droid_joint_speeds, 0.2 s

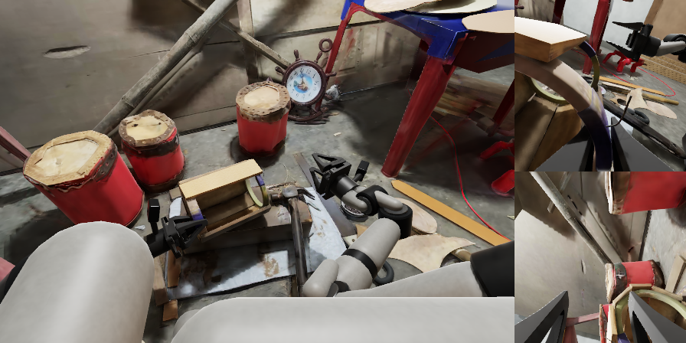R joints 15 -39 35 -112 38 77 -22, 575 -101 299, 85 52 -3, -4 1 -100, 50. L joints 18 54 -12 -93 58 -21 -65, 427 201 234, 49 -87 7, -83 -43 35, 13. Torso joints 56. Base. Camera 64 61 791, 70 0 -72, 0 -100 0

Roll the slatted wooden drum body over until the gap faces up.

[0.00, 0.00, 0.00, 0.00, 0.00, 0.00, 0.00, 0.44, -0.16, 0.20, -0.06, -0.13, 0.50, 0.67, -0.01, 1.00, 0.000, 0.000, 0.000, 0.00]
